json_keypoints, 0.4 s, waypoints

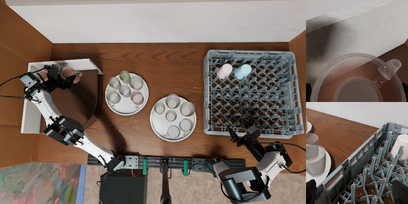R 215 -334 207, 83 50 -25, 52 -85 0, 72. L 475 551 175, 75 -34 -57, -41 -91 0, 83. Camera 146 7 1042, 20 7 -98, 3 -100 -6
{"right": {"points": [115.8, -394.6, 237.2, 191.1, -294.9, 206.9, 239.0, -373.6, 207.0]}, "left": {"points": [385.1, 591.3, 243.0, 454.0, 503.9, 174.8, 496.4, 597.4, 175.1]}}

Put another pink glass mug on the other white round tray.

{"right": {"points": [115.8, -394.5, 237.2, 191.0, -294.6, 206.9, 239.1, -373.8, 207.0]}, "left": {"points": [382.9, 589.2, 241.0, 451.3, 501.4, 172.5, 493.0, 595.9, 170.9]}}
